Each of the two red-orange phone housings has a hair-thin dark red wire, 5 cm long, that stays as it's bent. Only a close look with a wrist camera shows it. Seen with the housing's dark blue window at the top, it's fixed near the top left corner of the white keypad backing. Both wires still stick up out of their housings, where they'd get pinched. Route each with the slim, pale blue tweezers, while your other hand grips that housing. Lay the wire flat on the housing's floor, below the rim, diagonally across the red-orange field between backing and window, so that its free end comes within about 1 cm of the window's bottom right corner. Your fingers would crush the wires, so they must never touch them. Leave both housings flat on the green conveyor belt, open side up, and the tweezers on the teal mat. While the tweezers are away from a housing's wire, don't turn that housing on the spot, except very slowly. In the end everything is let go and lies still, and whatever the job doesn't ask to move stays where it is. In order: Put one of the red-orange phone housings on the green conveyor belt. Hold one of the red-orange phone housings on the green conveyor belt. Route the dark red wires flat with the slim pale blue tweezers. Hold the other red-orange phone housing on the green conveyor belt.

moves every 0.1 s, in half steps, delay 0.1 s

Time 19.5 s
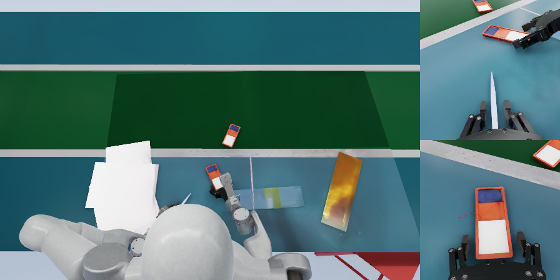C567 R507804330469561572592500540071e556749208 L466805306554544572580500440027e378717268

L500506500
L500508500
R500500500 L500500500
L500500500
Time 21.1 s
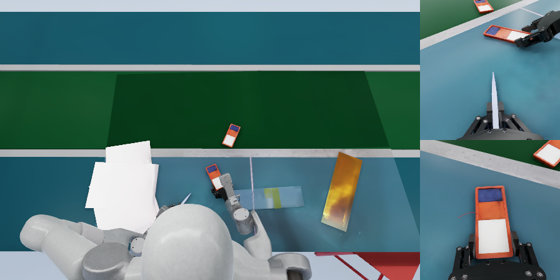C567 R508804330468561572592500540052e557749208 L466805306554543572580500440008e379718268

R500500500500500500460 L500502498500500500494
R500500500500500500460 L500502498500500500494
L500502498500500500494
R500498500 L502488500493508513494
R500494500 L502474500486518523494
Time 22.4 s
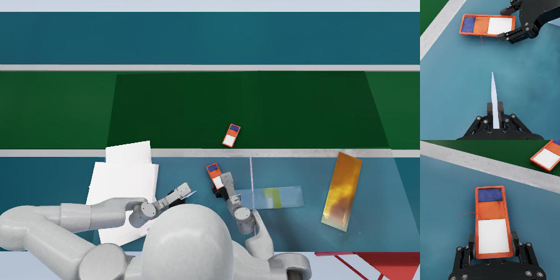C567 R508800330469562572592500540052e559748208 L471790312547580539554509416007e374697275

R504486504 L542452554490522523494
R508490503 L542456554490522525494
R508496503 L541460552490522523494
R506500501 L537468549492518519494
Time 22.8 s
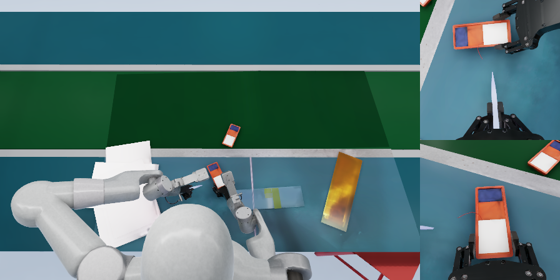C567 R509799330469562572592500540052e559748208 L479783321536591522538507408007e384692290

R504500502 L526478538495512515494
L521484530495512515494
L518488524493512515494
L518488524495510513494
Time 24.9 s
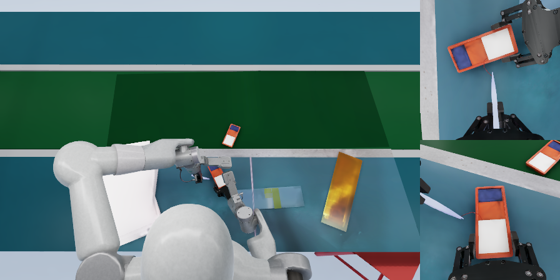C567 R510799331468562572592500540052e560748208 L487784332515599503514501401007e415676309

L496502520e512488503
L498498522
L502498520
L502498520
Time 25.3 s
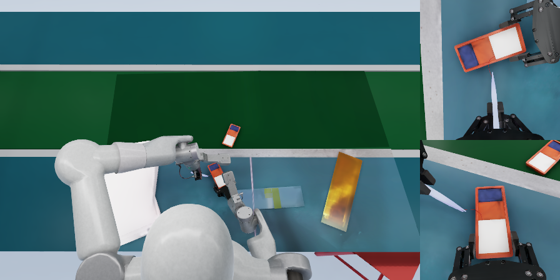C567 R510799331468562572592500540052e560748208 L487785336515599502514500401007e417675309

L506498518
L508498517
L512496517
L512494515
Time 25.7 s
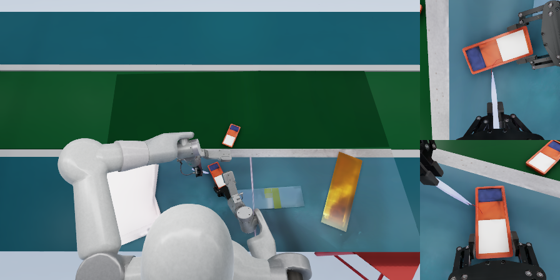C567 R510799331468562572592500540052e560748208 L488784339515599503514501401007e419675310

L516496515
L517498514
L519502510
L521504506
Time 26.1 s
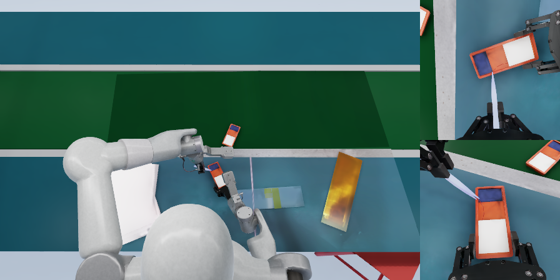C567 R510799331468562572592500540052e560748208 L490784342514599503514501401007e422675310

L522504502
L522502502
L520502498
L518502496
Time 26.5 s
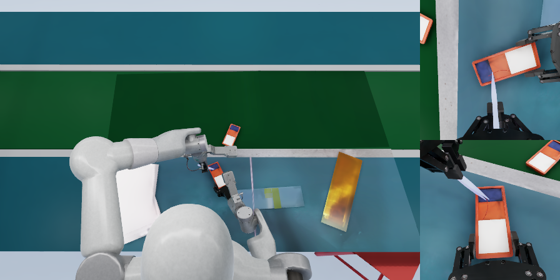C567 R510799331468562572592500540052e560748208 L494784343514599503513501401007e425676311

L514502497
L514502495
L515502492
L515502492
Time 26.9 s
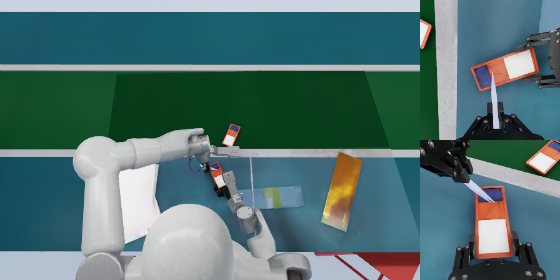C567 R510799331468562572592500540052e560748208 L496785343514599503513501401007e427677311

L510500497
L504500498
hold
L504500498
L504500498
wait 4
L504500500
L508498497498500500494
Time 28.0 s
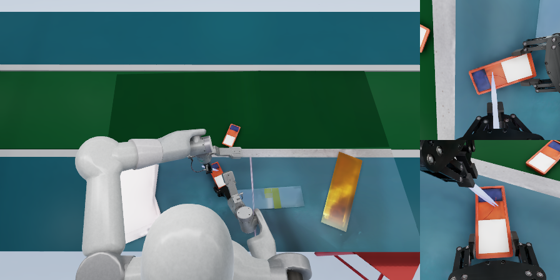C567 R510799331468562572592500540052e560748208 L498785342515599503513501401007e428678311

L510498495
L510500497
L506500499
hold
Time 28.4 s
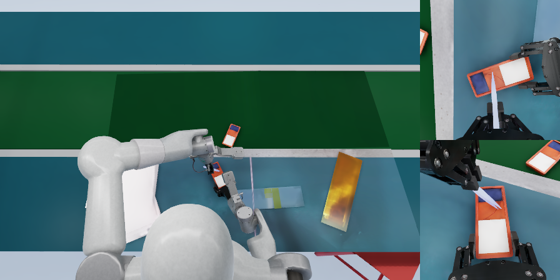C567 R510799331468562572592500540052e560748208 L500784341515599502513500401007e429678312

L492494499502500496494
L484488498501502490494
L474486501502508478494
L466488505505512467494
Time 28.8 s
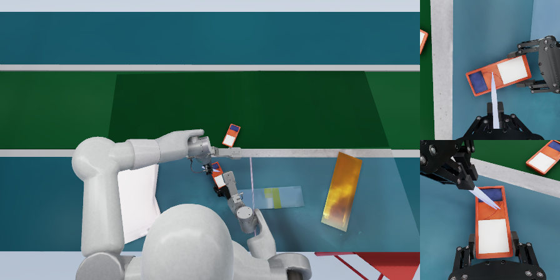C567 R510799331468562572592500540052e560748208 L498783341524597502510500400007e422678310

L467504495503510466494
L479516486501510466494
L484528479499512466494
L484532481499512466494
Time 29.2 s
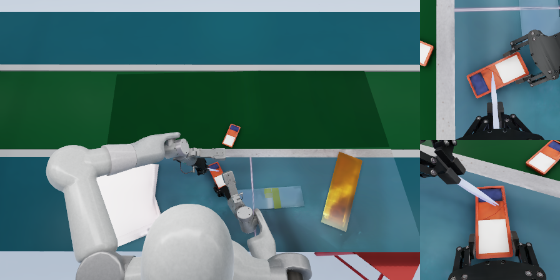C567 R510799331468562572592500540052e560748208 L495784340549587501501501400007e407682306

L483536492497512466494
L480538502497512466494e470566481
L481538508497510468494e482570482
L485536508495508468494
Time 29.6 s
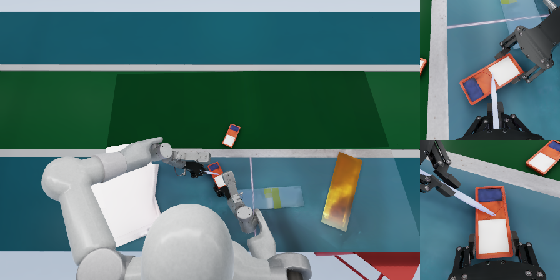C567 R510799331468562572592500540052e560748208 L493789339567574495492500400007e401691303

L490524505498504484494
L496516500
L504504502
L504504502
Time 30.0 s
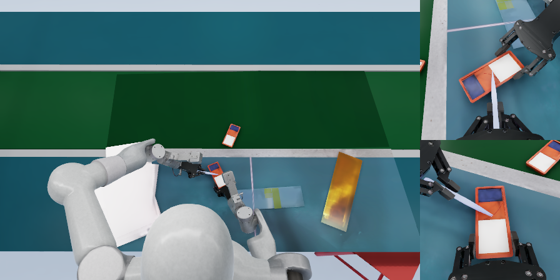C567 R510799331468562572592500540052e560748208 L491793340574566492490500401007e401698302

L505502508
L507500509
L507500513
L507500513
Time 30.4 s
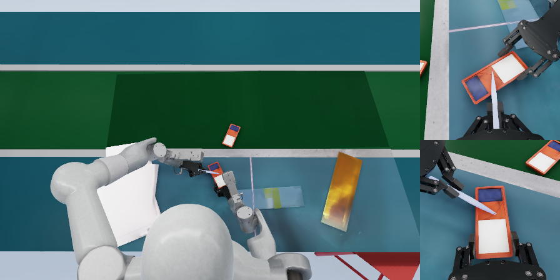C567 R510799331468562572592500540052e560748208 L492794342574566492490500401007e403699302

L505500514
L503500514
L503500512
L503500510
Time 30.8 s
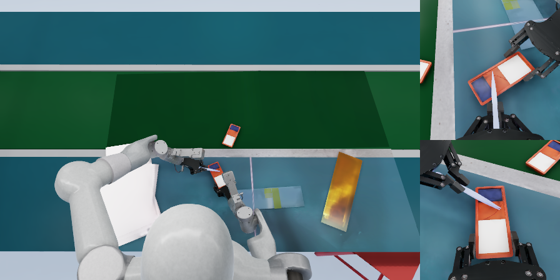C567 R510799331469562572592500540052e560748208 L493794345574567492490500401007e405700303

L500492504
L500484500
L475474490
L456472484
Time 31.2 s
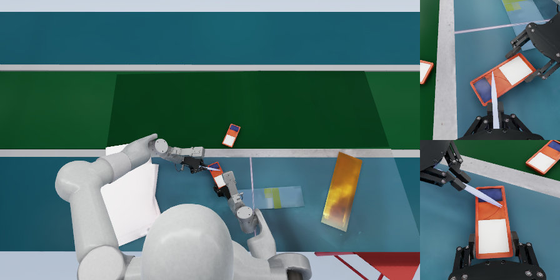C567 R510799331469562572592500540052e560748208 L493792345574566492489500401007e404699303

L450480487
L471488491e470496483
L475492490e474500484
L475494488
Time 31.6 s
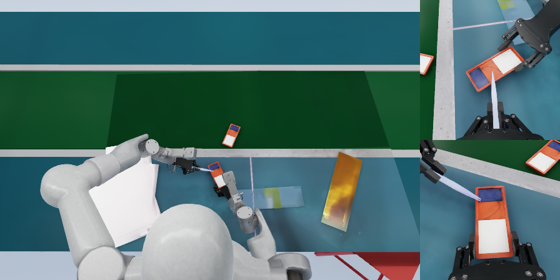C567 R510799331469562572592500540052e560748208 L485789343574567492490500401007e397696300

L475496490
L479496492
L483498494
L485498493
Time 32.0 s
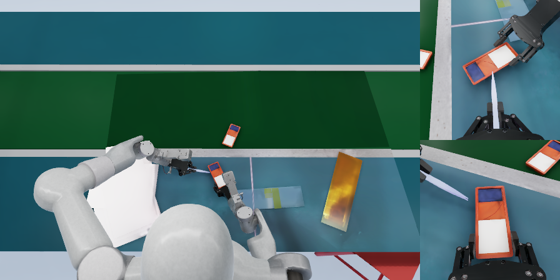C567 R510799331469562572592500540052e560748208 L481788341575566492490500401007e394695297

L485498493
L483498494
L485498493
L492498497
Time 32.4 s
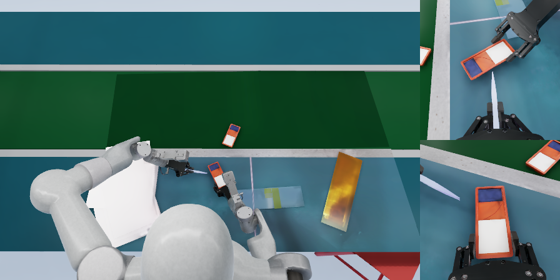C567 R510799331469562572592500540052e560748208 L478788340575566492490500401007e392695296

L498498498
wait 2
R490498523 L486494499
R480494544 L472490501
R474492563 L468490503
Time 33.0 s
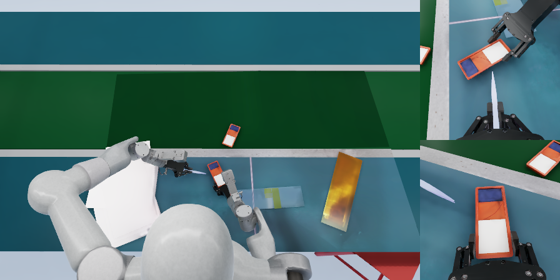C567 R509798333468562572592500540052e559749211 L476787340575566492489500401007e391694295

R471494569 L472492505500500502494
R474494559 L478494504
R474496559 L478494504
R472500563 L476492502500500502494
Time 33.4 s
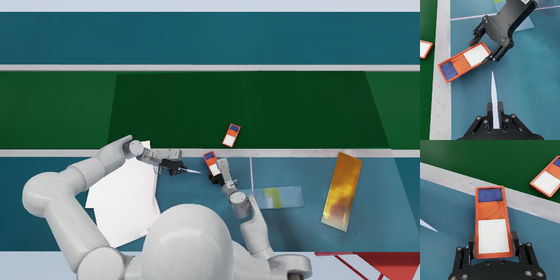C567 R504798345469562572592500540052e554753223 L471785340574567492489500401007e388692294

R472496563e491508571 L476492504
R470496565e493504573 L486496501
R475502569 L496500500
R474500565
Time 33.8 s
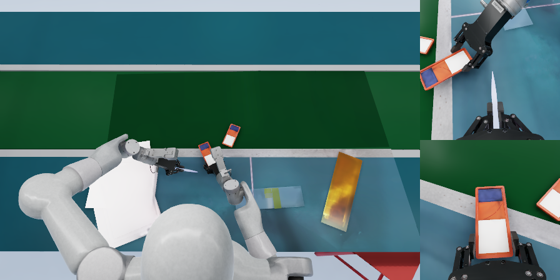C567 R498798358468562572591500540052e551755236 L468784341574567492490499401007e387691293

R472500563
R470502567
R470502563e493486573
R470504563e497482575
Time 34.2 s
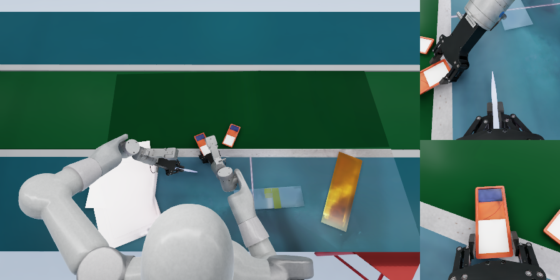C567 R492799370468562572592501540052e546754249 L468784341574567492490499401007e387691293

R482508562
R483506554
R483502534
R486508525
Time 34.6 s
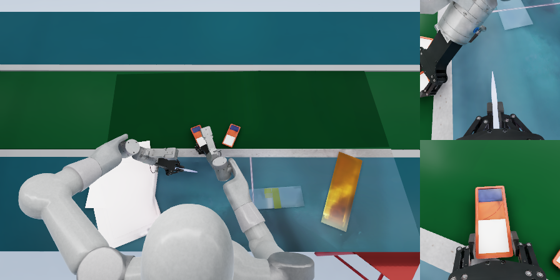C567 R488800381469561572592499540052e544751261 L468784341574567492490500401007e387691293

R488514521e506484536
R488512519e510484537
R500508522
R500508518
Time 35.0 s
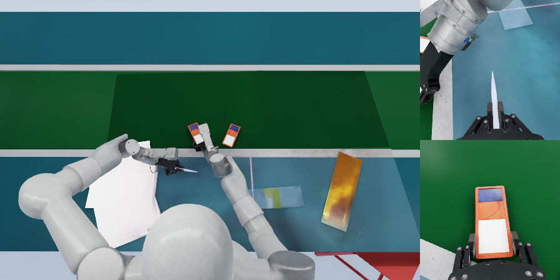C567 R485802385468561572591500540052e544748267 L468784341574567492490500401007e387691293

R497506510
R494508505
R496514504e512492517
R496516504e512490521
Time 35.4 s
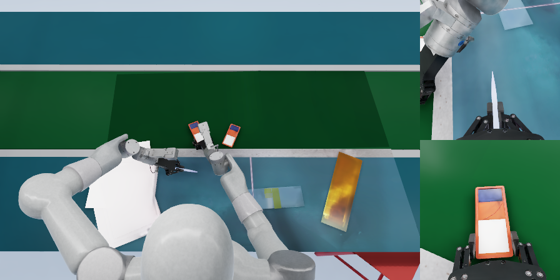C567 R484804387467561572591501540052e543746270 L468784341574567492490500401007e387691293

R507512507
R506506503
R502504500
hold
